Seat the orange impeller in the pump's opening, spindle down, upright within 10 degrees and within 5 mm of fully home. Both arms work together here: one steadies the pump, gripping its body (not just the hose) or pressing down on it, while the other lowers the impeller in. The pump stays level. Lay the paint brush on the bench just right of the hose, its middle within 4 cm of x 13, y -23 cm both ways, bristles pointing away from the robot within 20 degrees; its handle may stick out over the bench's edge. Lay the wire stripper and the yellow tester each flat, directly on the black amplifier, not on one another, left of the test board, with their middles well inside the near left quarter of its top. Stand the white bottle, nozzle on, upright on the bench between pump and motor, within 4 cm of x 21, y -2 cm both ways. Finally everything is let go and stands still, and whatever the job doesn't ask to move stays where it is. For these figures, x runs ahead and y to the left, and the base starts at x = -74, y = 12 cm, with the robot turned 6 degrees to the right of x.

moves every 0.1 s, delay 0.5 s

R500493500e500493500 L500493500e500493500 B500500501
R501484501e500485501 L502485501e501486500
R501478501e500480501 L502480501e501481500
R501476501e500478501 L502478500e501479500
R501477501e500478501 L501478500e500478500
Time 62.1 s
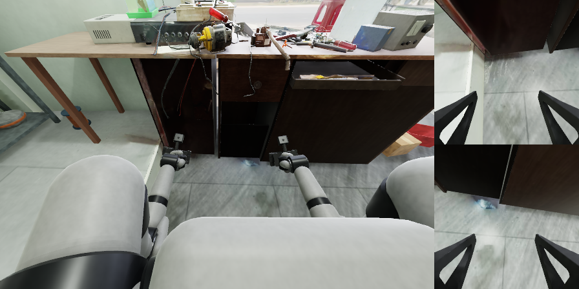C546 R584657377512569571598480502090e574600262 L446654380489567573597522495090e454599264

R501477501e500478501 L501478500e500478500
R501477501e500478501 L501478500e501479500
R501477501e501478501 L501478500e501478500
R501476501e501478501 L501478501e501478500
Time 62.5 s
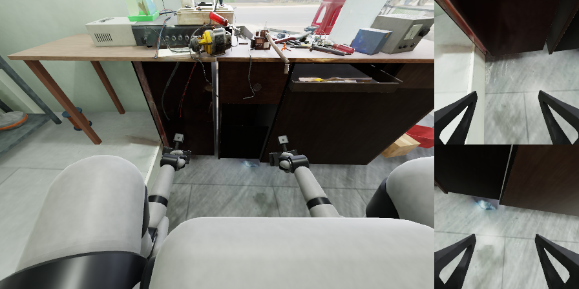C546 R584657377512569571598480502090e574600262 L446654380489567573597522495090e454600264

R501476501e500478500 L502478501e501478500
R501477501e500478501 L502478500e501478500
R500477501e500478501 L501478500e501478500
R500476501e500478501 L501478500e501478500
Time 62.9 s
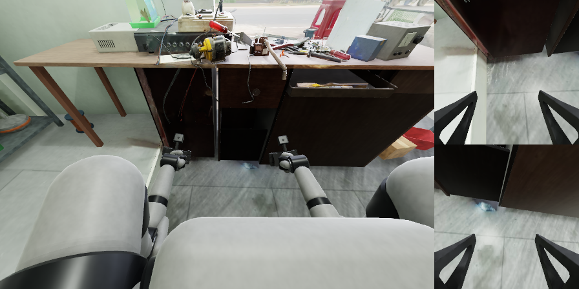C546 R584657377512569571598480502090e574600262 L446654380489567573597522495090e454600264

R501477501e500478500 L502478500e501478500
R501477501e501478500 L501478500e501478500
R501476501e501478500 L501478501e501478500
R501477501e501478500 L501478501e501478500
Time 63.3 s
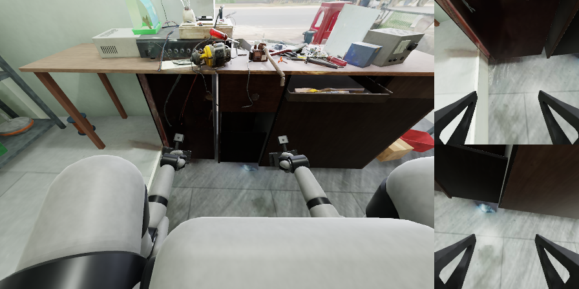C546 R584657377512569571598480502090e574600262 L446654380489567573597522495090e454600264

R501477501e500478500 L501478500e501478500
R501476501e500478500 L501478500e501478500
R501477501e500478500 L501478500e501478500
R501477501e501478500 L501478500e501478500
